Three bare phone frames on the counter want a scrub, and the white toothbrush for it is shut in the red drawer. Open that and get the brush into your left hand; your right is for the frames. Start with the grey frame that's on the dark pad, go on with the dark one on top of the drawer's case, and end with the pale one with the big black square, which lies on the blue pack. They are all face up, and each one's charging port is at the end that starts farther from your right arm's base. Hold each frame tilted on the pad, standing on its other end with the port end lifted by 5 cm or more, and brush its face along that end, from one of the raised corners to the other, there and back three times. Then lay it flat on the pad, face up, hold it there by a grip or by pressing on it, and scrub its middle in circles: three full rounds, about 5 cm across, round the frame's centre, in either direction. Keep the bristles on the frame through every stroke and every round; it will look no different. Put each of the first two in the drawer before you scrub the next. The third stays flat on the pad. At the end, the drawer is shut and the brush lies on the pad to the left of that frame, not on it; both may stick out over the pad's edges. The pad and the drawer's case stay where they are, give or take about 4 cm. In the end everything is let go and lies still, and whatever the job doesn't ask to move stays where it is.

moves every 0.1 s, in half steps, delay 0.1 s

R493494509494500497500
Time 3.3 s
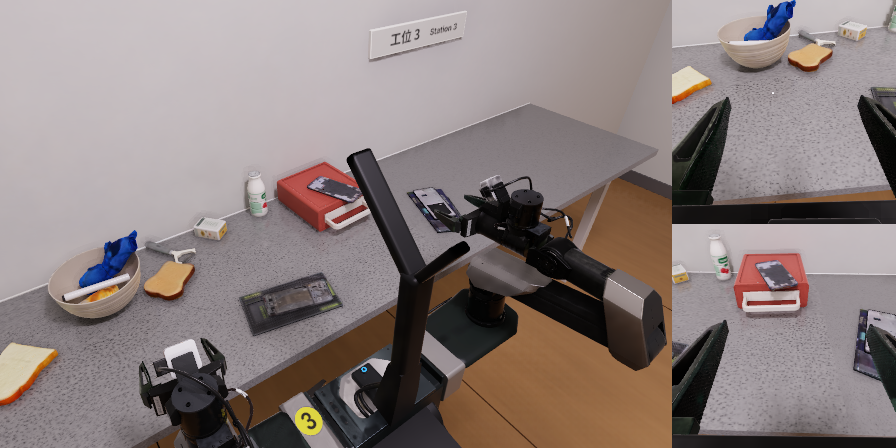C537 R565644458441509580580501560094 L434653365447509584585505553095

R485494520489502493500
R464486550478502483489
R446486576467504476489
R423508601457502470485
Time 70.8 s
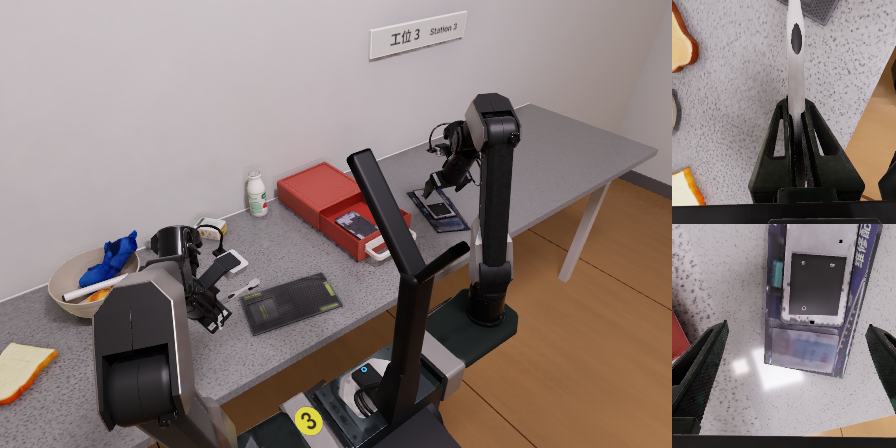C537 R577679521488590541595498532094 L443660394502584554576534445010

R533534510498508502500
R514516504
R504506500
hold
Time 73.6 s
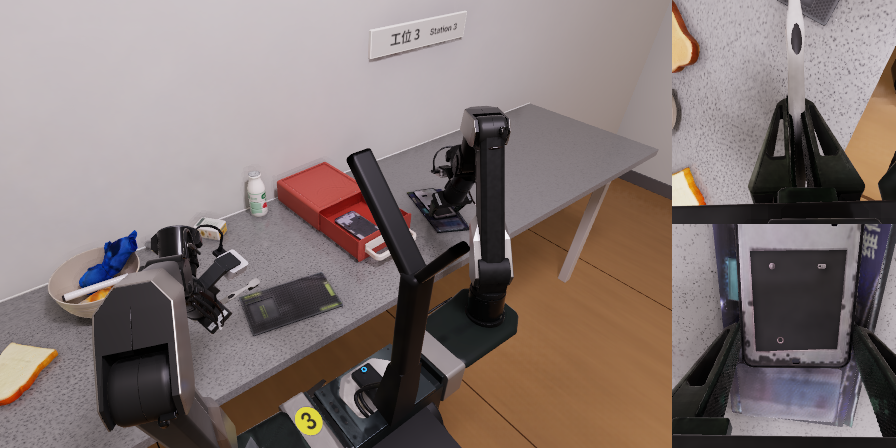C537 R580696523488592537596501527073 L443660394502584554576534445010

R460376485515484506490
R438378468519478510490
R414396445518470514490
R404412433520464517490
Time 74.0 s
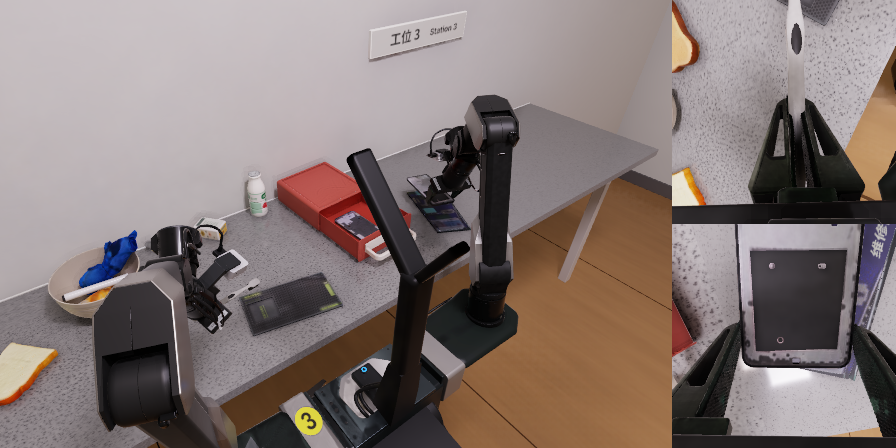C537 R572679517481590539593504537073 L443660394502584554576534445010

R395440422520460517490
R390462416520460519490
R386476413520458519490
R384482411518458518490
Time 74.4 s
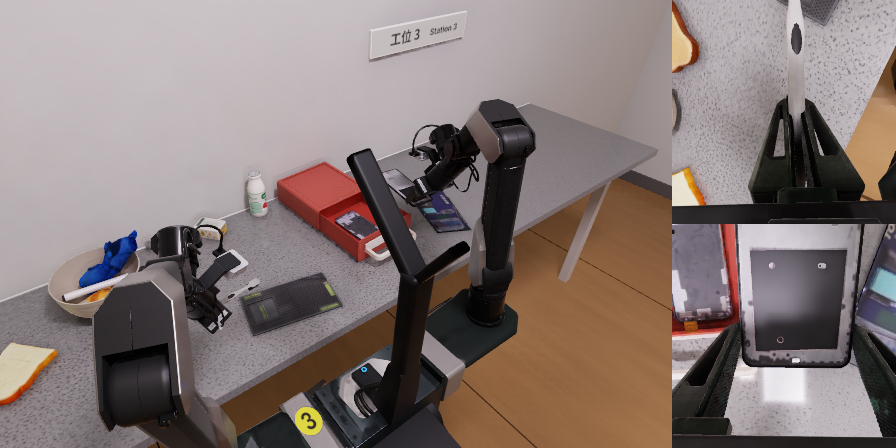C537 R553671503463584540581508558073 L443660394502584554576534445010

R384486409516458520490
R385488407516456520490
R385490405516454518490
R383490403516454520490
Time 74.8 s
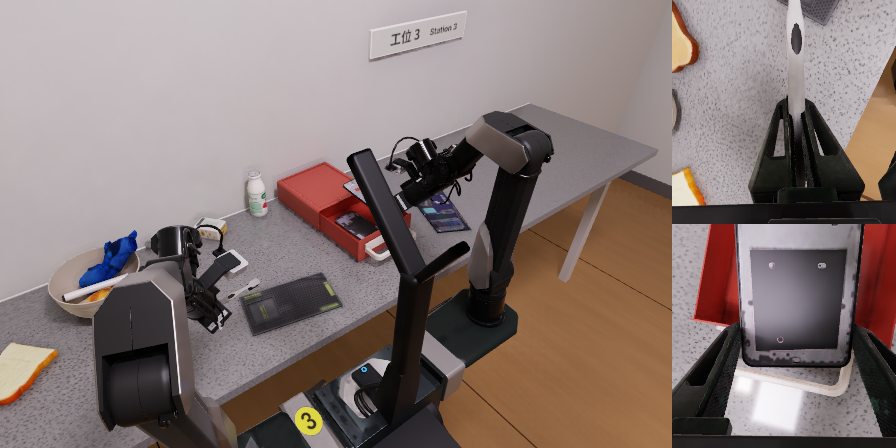C537 R530670485442574534560510580073 L443660394502584554576534445010

R383496401514456520490
R388504399510456517490
R390522397508456515490
R394534400508460513490
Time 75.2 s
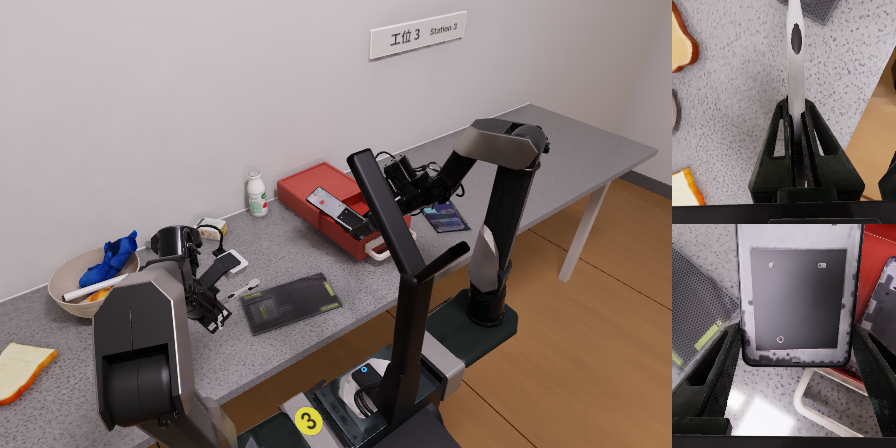C537 R508669469425561524536507593073 L443660394502584554576534445010

R398554400505462509490
R402564401505464507490
R405572405505466507490
R409576408505466505490
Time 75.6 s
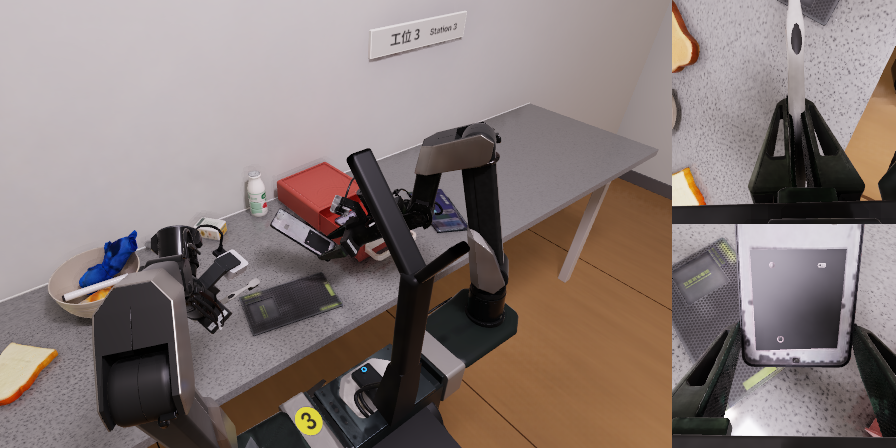C537 R491675455416553512517504598073 L443660394502584554576534445010

R434578429504474502490 L497498522500500502491
R454574452504480502490 L495498544498498504491
R473564470502484500490 L495500576493498507491
R482554482500488500490 L494500596493500507491
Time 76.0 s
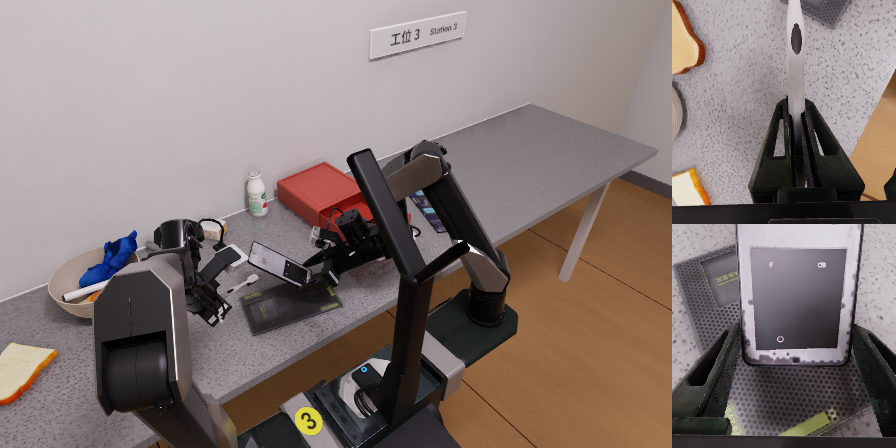C537 R479689443414551500501501600073 L441659401498585553576535446010

R489528491 L497500588493502505491
R495512495 L495502570496500503491
R496496498 L499502538
R494490499 L500500514
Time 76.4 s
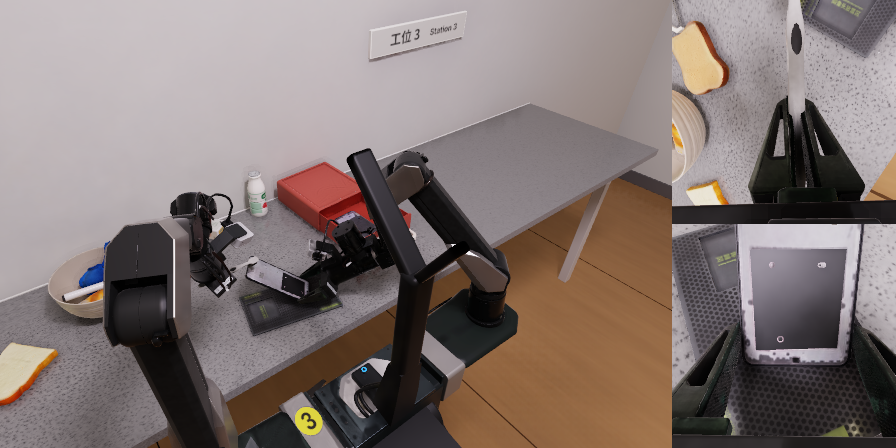C537 R478694442415552498498501600073 L440659414496586550575536444010

R494490499
R494490499
R496492500
R498494500
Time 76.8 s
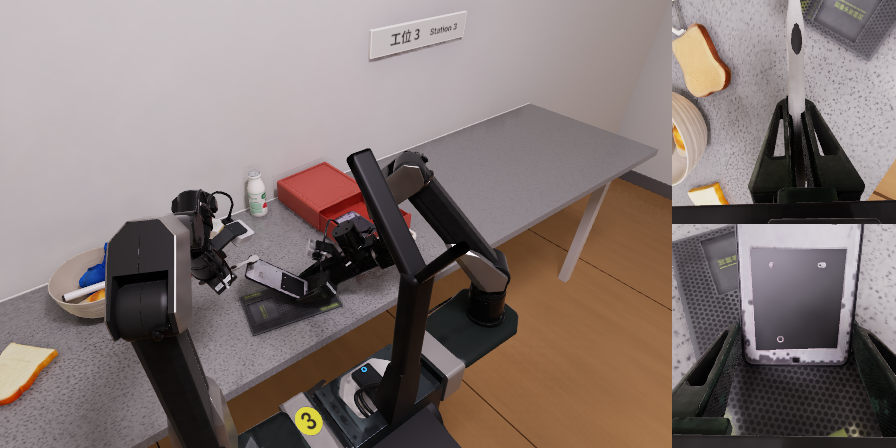C537 R478694441414551498498501600073 L440659415496586550575535444010

R498496500
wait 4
R500506500 L492520513500502502491
R500512500 L485540524502504502491
R502516500 L478550533498504498491
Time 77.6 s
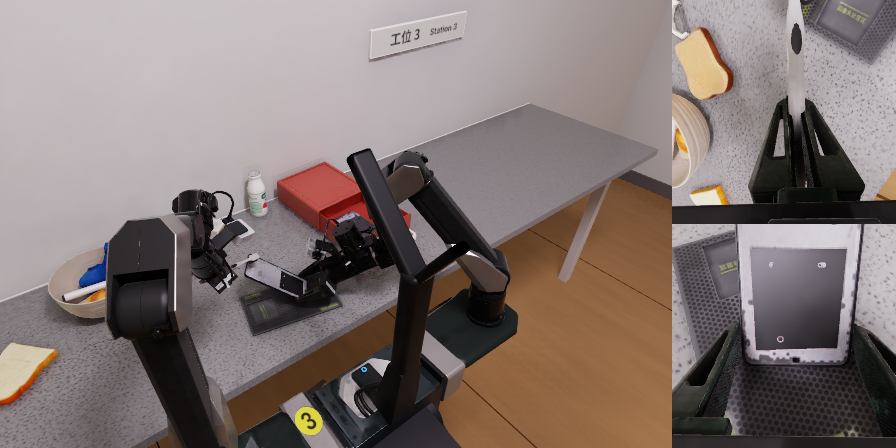C537 R477693441413550498498500600073 L440661417496586551574537444010

R504520500 L473546535497500496491
R504514500 L478530544499498496491
R502508498 L482518548500498496491
R500504498 L488510513500500496491
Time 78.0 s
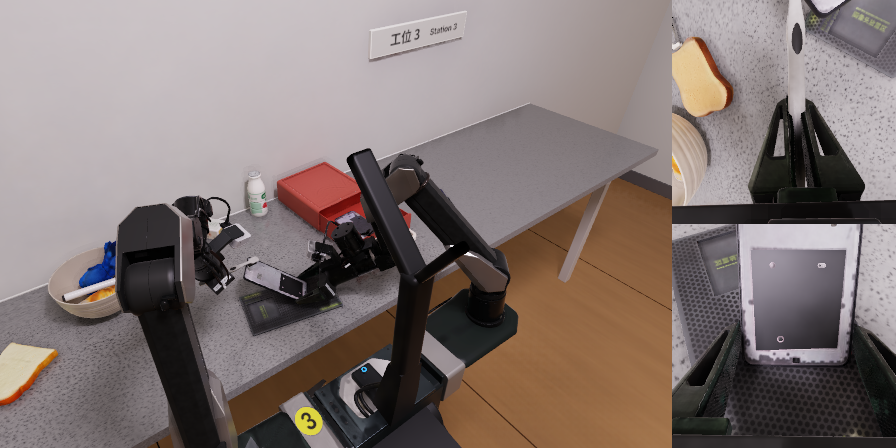C537 R477695442413550498498500600073 L437668424500586550575534443010

L491508475
R502504498 L495506431500498498491
R502504502 L496506407
L496506417498500498491
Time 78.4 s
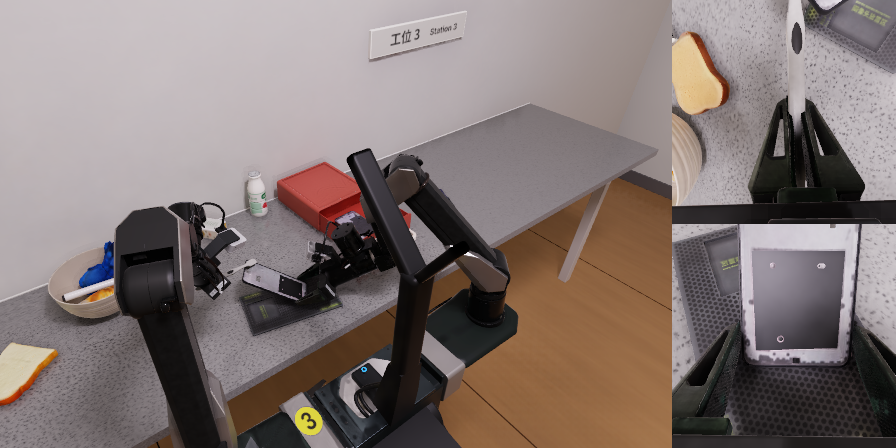C537 R477695441413550497496501600073 L435669418501586551575533443010

L496506437499500496491
L496504487
L495504524
L494506566500500498491
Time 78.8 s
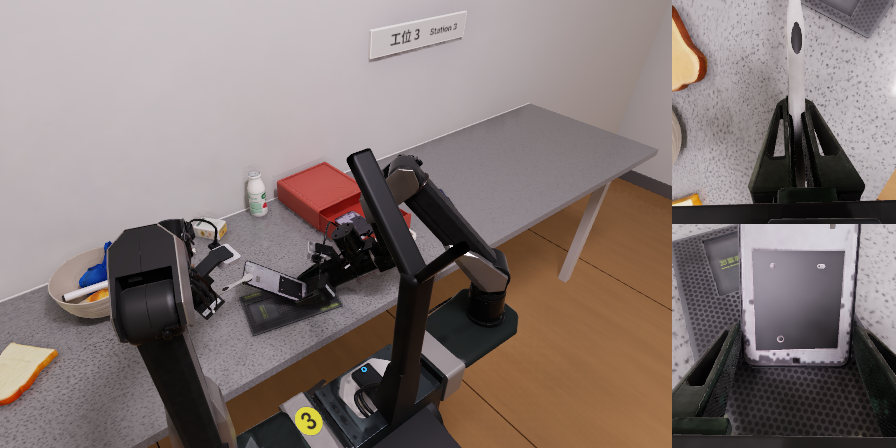C537 R477695441413550497497500600073 L435670410503586550576531443010

R500502498 L493508588
L494508580500500498491
L496508560
L497506512500500498491
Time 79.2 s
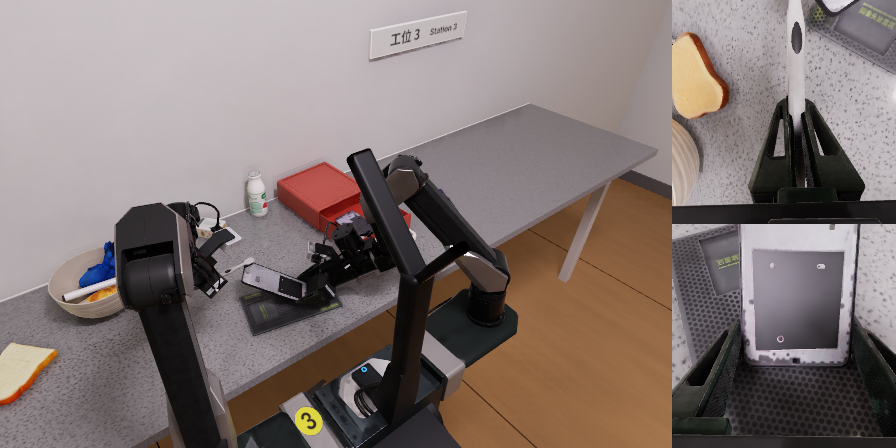C537 R477695441413550498497500600073 L434671424504586551577530443010

L499504474
R500502500 L501506430499500496491
L497504409
L496502419
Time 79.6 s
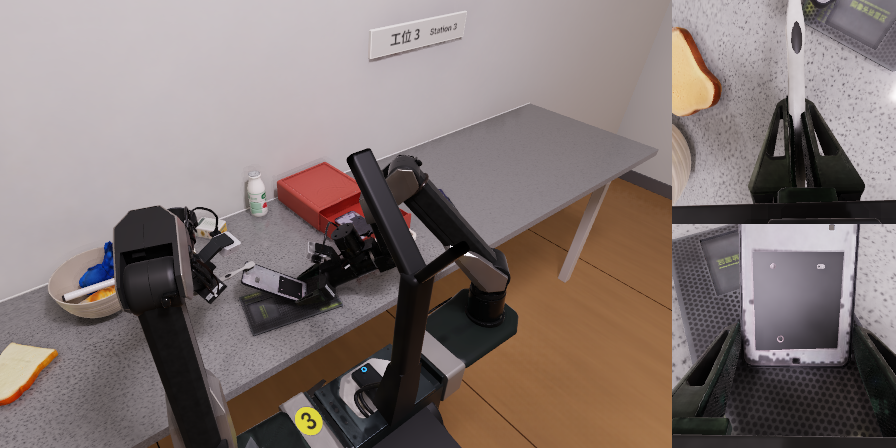C537 R477695441413550497497500600073 L434672415506586550577528443010

L498502439500498498491
L498502488
L495504526
L494506568502502498491
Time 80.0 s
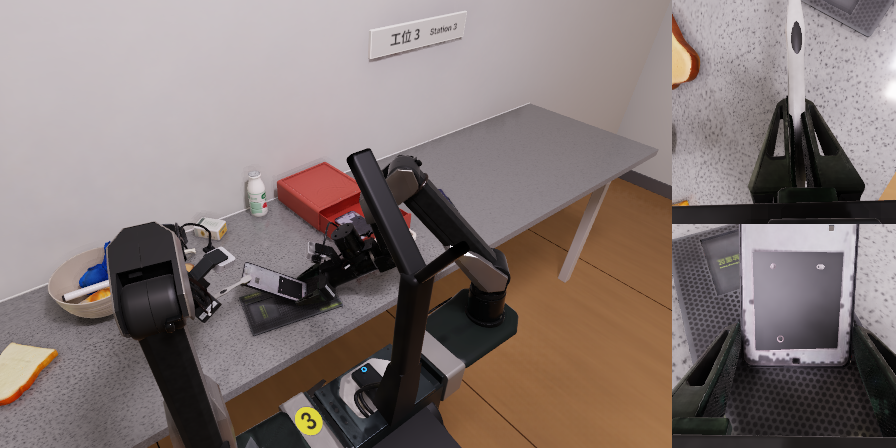C537 R477695441413550497497500600073 L434672409506586550578527443010

L495508590
R502502500 L494508580500500496491
L496508560
L499506510
